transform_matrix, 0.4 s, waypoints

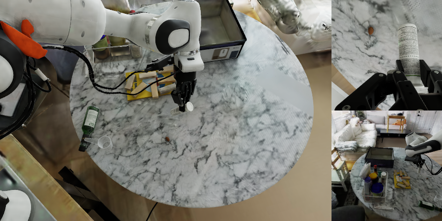R 627 -210 94, -34 -33 -88, 92 5 -38, 28. Camera 300 -388 774, 35 29 -89, 64 -77 1
matrix: -0.167 0.924 -0.345 0.627 0.943 0.048 -0.328 -0.210 -0.287 -0.380 -0.879 0.094; gripper: 0.028

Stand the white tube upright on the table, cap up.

matrix: 0.127 0.955 -0.268 0.661 0.652 -0.284 -0.703 -0.212 -0.748 -0.086 -0.659 0.089; gripper: 0.000
